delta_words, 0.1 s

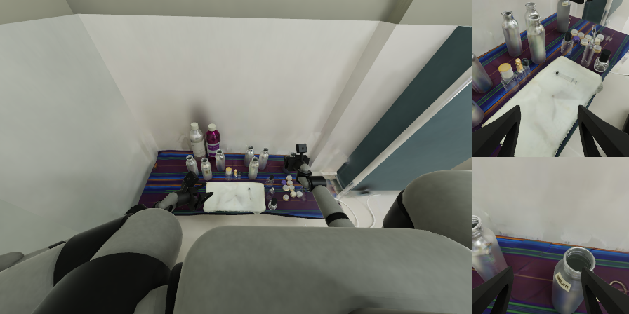R 305 596 557, -12 37 92, 99 0 13, 62. L -108 551 326, 73 40 56, 61 1 -80, 52. Base. Camera 763, 1 73 68, 100 -2 0

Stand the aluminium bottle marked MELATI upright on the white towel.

R right 15 down 4 near 4 cw 1 close 1 L right 0 tipaway 0 open 1 B500500499
